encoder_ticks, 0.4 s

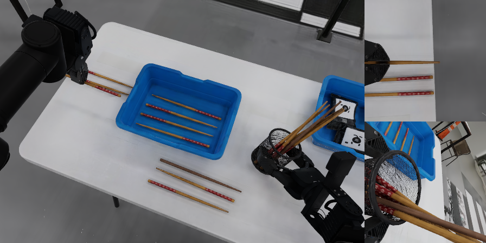R joints -3 -17 11 -106 -29 42 20, 515 -55 94, 64 66 -41, 55 -75 -36, 86. L joints -52 49 -45 -56 142 2 82, 508 541 83, 0 19 -98, 100 0 1, 6. Camera 136 43 835, 42 18 -89, 40 -92 0
2011,1855,2170,843,1716,2521,2274,86,1458,2610,1535,1415,3669,2071,2981,6

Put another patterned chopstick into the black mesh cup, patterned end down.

2011,1855,2170,843,1716,2521,2274,45,1498,2736,1587,1100,3695,2017,3065,0
